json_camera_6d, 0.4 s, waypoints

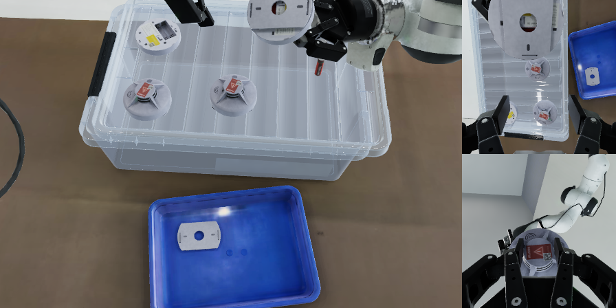R 77 -200 666, -88 18 -44, 31 92 -25, 45. L -30 -213 602, 29 32 90, -11 95 -30, 72. Camera 910, -1 -50 -87
{"right": {"position": [0.077, -0.200, 0.666], "rotation": [-0.362, 0.356, 0.861, 0.313, 0.917, -0.248], "gripper": 0.045}, "left": {"position": [-0.030, -0.213, 0.602], "rotation": [0.950, 0.012, -0.313, -0.112, 0.946, -0.304], "gripper": 0.072}}

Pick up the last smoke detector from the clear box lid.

{"right": {"position": [0.065, -0.214, 0.698], "rotation": [-0.242, -0.138, 0.960, 0.151, 0.973, 0.177], "gripper": 0.005}, "left": {"position": [-0.087, -0.244, 0.657], "rotation": [0.927, 0.296, -0.230, -0.337, 0.927, -0.167], "gripper": 0.072}}
